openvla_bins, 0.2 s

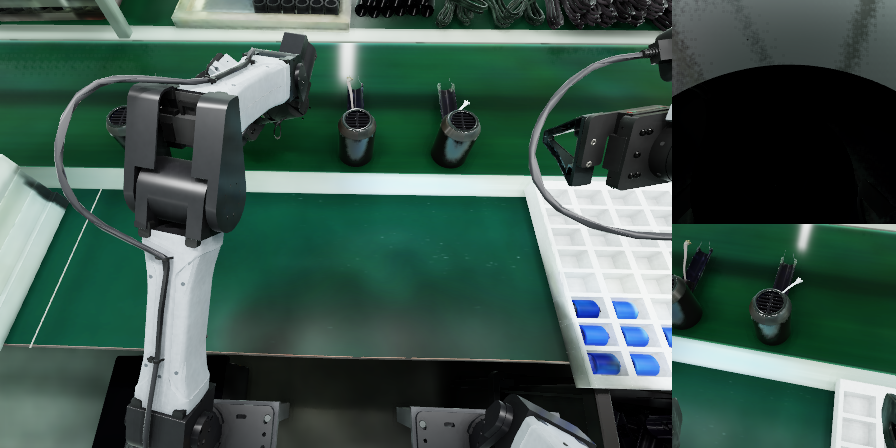R 287 -103 370, -13 -42 90, 98 -17 7, 98. L -214 -215 662, -79 -6 61, 38 -83 40, 74. Camera 571, -1 -45 -89

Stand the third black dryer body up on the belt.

128 128 128 128 128 128 255 128 129 128 122 128 132 86
